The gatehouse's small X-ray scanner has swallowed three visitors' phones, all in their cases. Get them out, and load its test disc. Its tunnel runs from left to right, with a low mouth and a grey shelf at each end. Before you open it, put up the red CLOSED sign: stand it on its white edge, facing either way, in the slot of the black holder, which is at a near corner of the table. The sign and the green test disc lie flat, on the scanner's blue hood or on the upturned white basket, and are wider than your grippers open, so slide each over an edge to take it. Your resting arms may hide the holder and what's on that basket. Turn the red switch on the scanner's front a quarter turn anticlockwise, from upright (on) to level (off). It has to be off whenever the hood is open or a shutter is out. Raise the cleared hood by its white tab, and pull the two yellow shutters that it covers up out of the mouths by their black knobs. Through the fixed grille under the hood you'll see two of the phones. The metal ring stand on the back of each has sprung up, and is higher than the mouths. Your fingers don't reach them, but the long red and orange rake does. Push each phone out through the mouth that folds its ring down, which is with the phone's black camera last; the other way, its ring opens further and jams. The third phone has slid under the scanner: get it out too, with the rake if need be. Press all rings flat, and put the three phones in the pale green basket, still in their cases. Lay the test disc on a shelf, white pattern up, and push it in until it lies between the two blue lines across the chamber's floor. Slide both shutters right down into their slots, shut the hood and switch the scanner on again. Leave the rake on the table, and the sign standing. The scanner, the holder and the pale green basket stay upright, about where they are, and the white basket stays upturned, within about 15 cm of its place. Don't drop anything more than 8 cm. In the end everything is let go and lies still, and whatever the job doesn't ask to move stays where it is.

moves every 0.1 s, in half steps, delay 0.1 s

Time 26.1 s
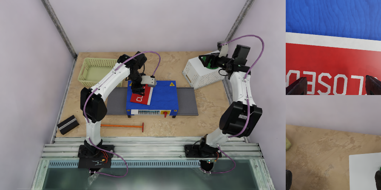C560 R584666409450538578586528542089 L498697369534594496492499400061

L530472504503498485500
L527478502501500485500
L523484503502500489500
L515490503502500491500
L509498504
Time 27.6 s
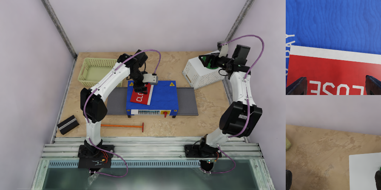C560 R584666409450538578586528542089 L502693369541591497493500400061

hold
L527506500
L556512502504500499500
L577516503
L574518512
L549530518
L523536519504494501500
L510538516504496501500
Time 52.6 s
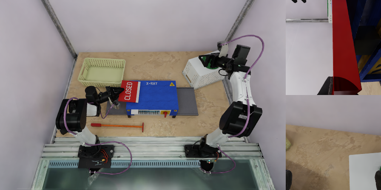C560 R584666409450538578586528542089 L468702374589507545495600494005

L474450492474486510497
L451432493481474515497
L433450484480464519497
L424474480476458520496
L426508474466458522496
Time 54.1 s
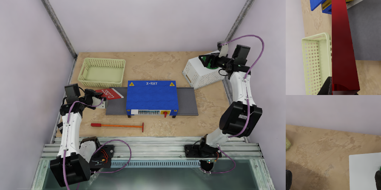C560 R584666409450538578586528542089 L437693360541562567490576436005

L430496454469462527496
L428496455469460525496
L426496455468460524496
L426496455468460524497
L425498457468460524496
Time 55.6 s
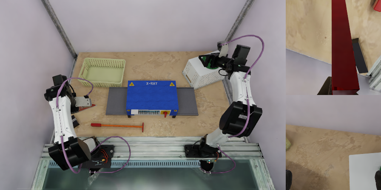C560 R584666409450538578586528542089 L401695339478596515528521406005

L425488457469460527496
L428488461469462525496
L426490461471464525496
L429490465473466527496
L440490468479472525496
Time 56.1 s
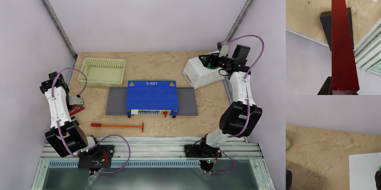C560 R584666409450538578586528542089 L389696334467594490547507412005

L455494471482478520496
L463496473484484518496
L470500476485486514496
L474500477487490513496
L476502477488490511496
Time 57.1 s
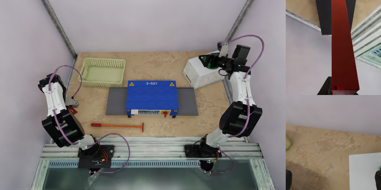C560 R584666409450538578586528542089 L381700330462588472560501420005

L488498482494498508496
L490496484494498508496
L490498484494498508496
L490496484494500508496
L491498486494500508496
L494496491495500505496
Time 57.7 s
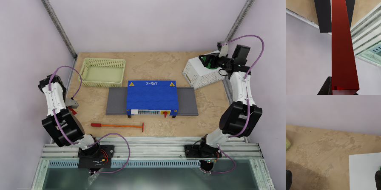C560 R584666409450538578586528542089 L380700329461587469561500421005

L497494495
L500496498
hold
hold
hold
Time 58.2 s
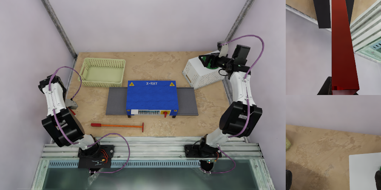C560 R584666409450538578586528542089 L379700328459585468561500421005

hold
L500510498
L497518497
L495526497
L494526501
L493522504504500501496
L493520506
L493520504
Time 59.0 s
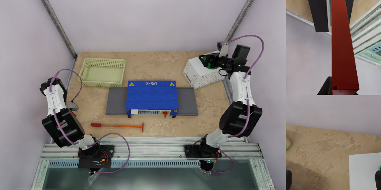C560 R584666409450538578586528542089 L379704327460585467562499422005

L493520504
L495516505
L495510505
L495504505
L497502505
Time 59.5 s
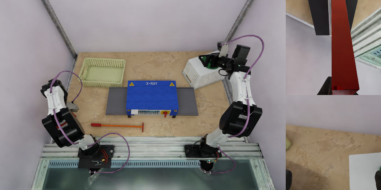C560 R584666409450538578586528542089 L378706327459585467563500422005

L498502502
L498502502
hold
hold
hold
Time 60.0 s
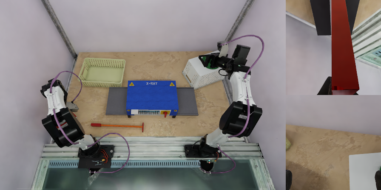C560 R584666409450538578586528542089 L378706327459585468562501422005

hold
hold
L500510502
L501518504503500497496
L499524506
L498524509
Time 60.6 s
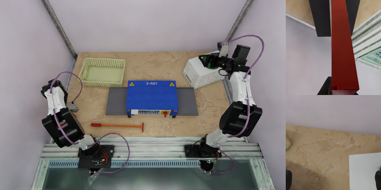C560 R584666409450538578586528542089 L377708327459586468562500421005

L498518511
L500518508
L501520504
L503524503
L503524503500500498496
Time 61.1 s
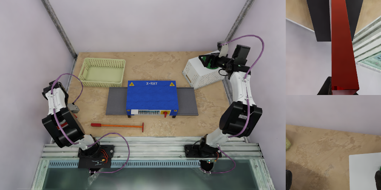C560 R584666409450538578586528542089 L377711327459586469562501421005

L503520503
L501514504
L501510504
L501508504
L503508503
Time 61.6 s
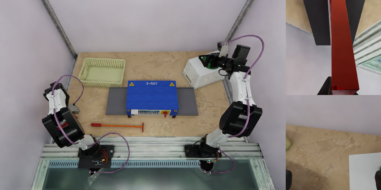C560 R584666409450538578586528542089 L377713327459586469562501421005

L503508503
L503508503
L502508502
L500508502
L500508502
L502508502
L502508502
L502508502
L502506502
L502506502
L502506502499500496536
L502506502499500496536
L502506502500500498529
hold
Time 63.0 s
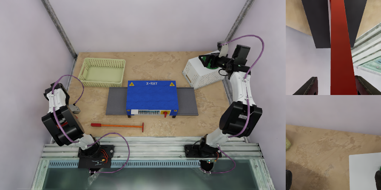C560 R584666409450538578586528542089 L377714327460586468562499421039

L502492498
L500492498
L500492498
L513476495498498498500
L524460490495496497500
L534442494493496495500
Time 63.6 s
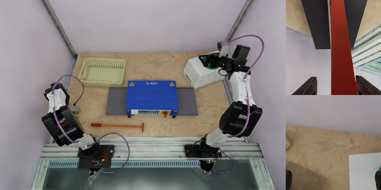C560 R584666409450538578586528542089 L378714327461586468562499422040

L537428500493496495500
L537416518504492499500
L538412532512488499500
L557428534524482499500
L576450528533480499500
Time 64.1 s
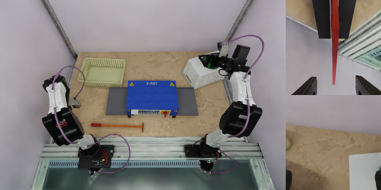C560 R584666409450538578586528542089 L383701332461587471564503423040

L574474512526482496500
L581488506530480495500
L584502502531478493500
L585512503529478493500
L589514505533476493490
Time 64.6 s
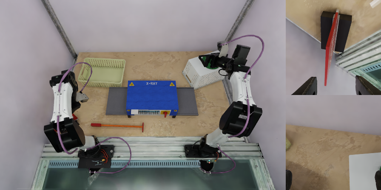C560 R584666409450538578586528542089 L397697336463592486569517430040

L590514506535474492490
L592518508535474492493
L592514510537474490500
L593510512537472490500
L593508512539472489500
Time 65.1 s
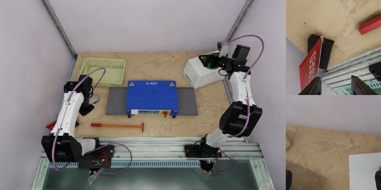C560 R584666409450538578586528542089 L415699335467594501575527439031

L566504512529474491500
L566502510530474489500
L572500508530474489500
L590500508534478488500
L567498507529480491500
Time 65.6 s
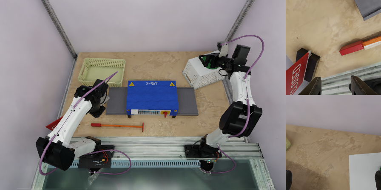C560 R584666409450538578586528542089 L431699335472595515580532450031

L561496509531476491500
L565494508532474489500
L583490506536478488500
L567492507532480489500
L566492510532476489500
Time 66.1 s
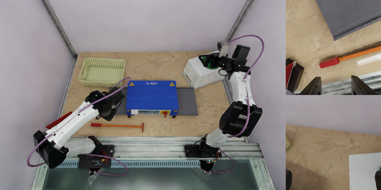C560 R584666409450538578586528542089 L446699334477593528585533459031

L571490513532476489500
L586490509536480486500
L576488512532482487500
L579482513535480482500
L585480514537478481500
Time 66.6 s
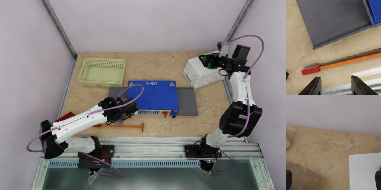C560 R584666409450538578586528542089 L459700331480590539588534468031

L598480509540482479500
L582482510535484482500
L580484511536482480500
L584482508538482479500
L601484502540484479500
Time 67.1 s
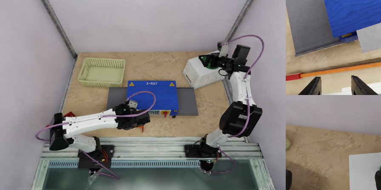C560 R584666409450538578586528542089 L473700330483584551592532478031

L579486505532486480500
L577486505536486478500
L579484503538486477500
L593484495540488479500
L601490494544490478500
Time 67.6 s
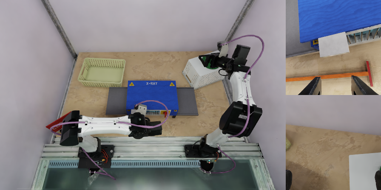C560 R584666409450538578586528542089 L487701327487576563596527488031

L599490494545488473500
L589486494543490474500
L593488493543492474500
L594490491541496474500
L586492491540498479500
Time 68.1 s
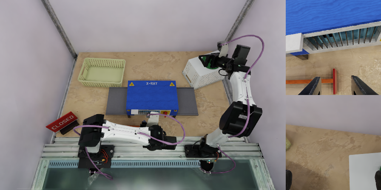C560 R584666409450538578586528542089 L504703323491564577598518496031

L586494491540498477500
L585490493541498474500
L581490496539500475500
L559486499535500482500
L546490502530502487500
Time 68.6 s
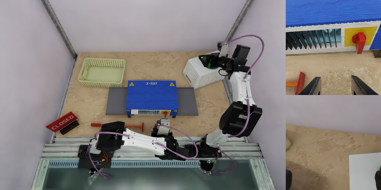C560 R584666409450538578586528542089 L519707320497550586600506500031

L540492505526502490500
L538498504525504492500
L535502502523504495500
L533500503521504495500
L533496501519504494500
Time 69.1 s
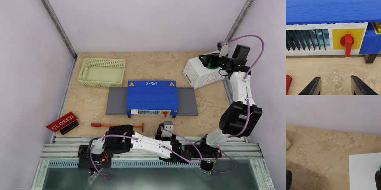C560 R584666409450538578586528542089 L524709321498543590600503501031

L531494501517504492500
L531494501517504494500
L531496499517506494500
L529496500515506495500
L520492500514506497500
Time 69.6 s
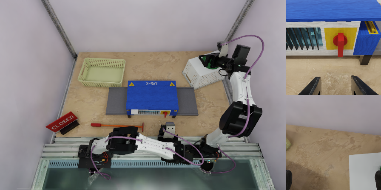C560 R584666409450538578586528542089 L527711321498539592600500502031

L518490498512504497500
L516490498512504497500
L516490498512504497500
L514488499512504499500
L512490499510504500500
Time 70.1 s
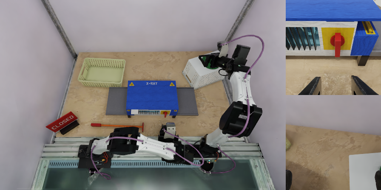C560 R584666409450538578586528542089 L528711321499537593600499501031

L506492501506504501500
L500494502
L498496500
hold
hold
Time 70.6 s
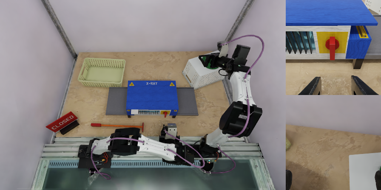C560 R584666409450538578586528542089 L530710321501533594600498499031

hold
L504512526
L510524553500504498500
L513526565499504496500
L514514573498502490500
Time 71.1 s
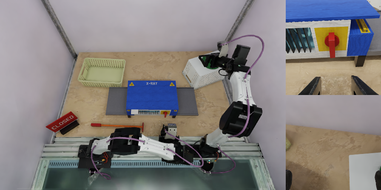C560 R584666409450538578586528542089 L529714323501534594600503498031

L521498567499502486500
L512496561501500487500
L504500552502500491500
L501498541500498492500
L504490528500498492500
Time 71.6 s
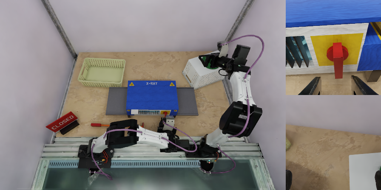C560 R584666409450538578586528542089 L528719335500534594600504498031

L508482517500498490500
L506482509500500490500
L506482509499500488500
L504482509499498488495
L504482507500498490495
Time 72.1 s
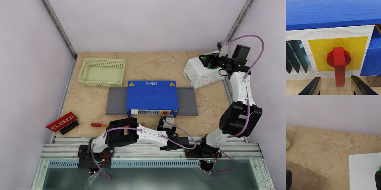C560 R584666409450538578586528542089 L528719337500534594600505498030

L503486505500498490492
L503492503501498494492
L501496504499498496492
L500500502500500498492
L500500502500500498492
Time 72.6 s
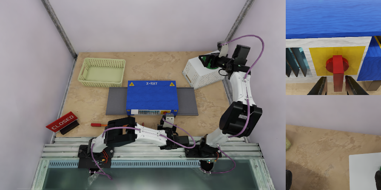C560 R584666409450538578586528542089 L529717338501534594600501498017

L502500500500500498493
L500502498500500500495
L498502498500500502495
L498502498500500502495
L498502498500500502495
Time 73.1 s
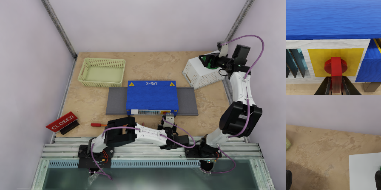C560 R584666409450538578586528542089 L529717338502534594600499499009

L498502498500500502495
L506498501501498485506
L515496503503498469500
L515496503503498469500
L516494500504498456500
L516494500507496447500
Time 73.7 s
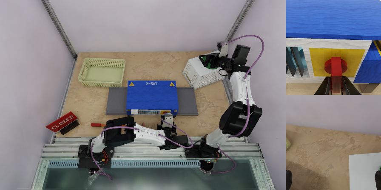C560 R584666409450538578586528542089 L529717338504533594600492499009

L516492500506496437500
L515492503507496433500
L515490503507496431500
L515490503507496429500
L513488501505496429500
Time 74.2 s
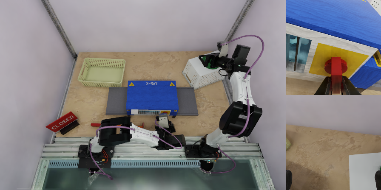C560 R584666409450538578586528542089 L529717338512529595592462500009

L513488501504496427500
L511488502502498428500
L511488502500500428500
L508488500498500429500
L508488498497502431500
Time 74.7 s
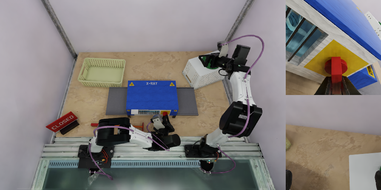C560 R584666409450538578586528542089 L530716338521522595572431500009

L508488498497504433500
L506488499496504435500
L504490499495504433500
L504490501495504433500
L504494501493504434500
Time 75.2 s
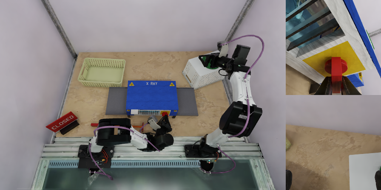C560 R584666409450538578586528542089 L530716338530516594547412500009

L502498500493504440500
L502500500490506439500
L500502500488506439500
L498504500489504441500
L498508500488504445500
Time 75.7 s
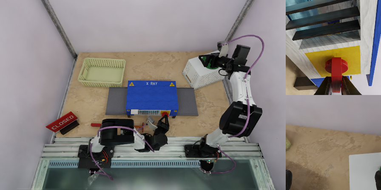C560 R584666409450538578586528542089 L530716337537510592519402503009

L498508500491502459500
L498508500491502471500
L498508500494502481500
L498510500497502486500
L498510500497500488500
